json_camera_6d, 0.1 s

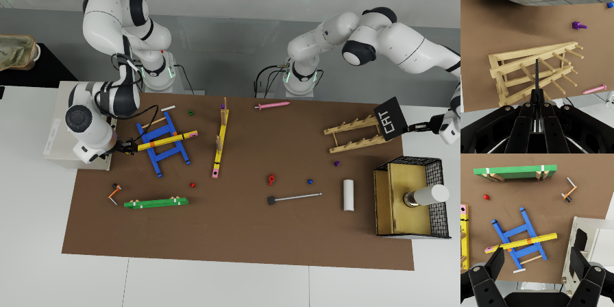R -398 -1 1125, -1 28 96, -100 4 -2, 87. L 739 -99 1297, -46 9 89, -89 5 -46, 6. Camera 1449, 0 -27 -96
{"right": {"position": [-0.398, -0.001, 1.125], "rotation": [0.040, 0.961, -0.274, -0.999, 0.035, -0.022], "gripper": 0.087}, "left": {"position": [0.739, -0.099, 1.297], "rotation": [0.087, 0.995, -0.056, -0.885, 0.052, -0.462], "gripper": 0.006}}

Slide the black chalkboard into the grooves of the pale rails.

{"right": {"position": [-0.398, -0.001, 1.125], "rotation": [0.040, 0.961, -0.274, -0.999, 0.035, -0.022], "gripper": 0.087}, "left": {"position": [0.729, -0.107, 1.250], "rotation": [0.066, 0.998, -0.024, -0.897, 0.048, -0.440], "gripper": 0.000}}
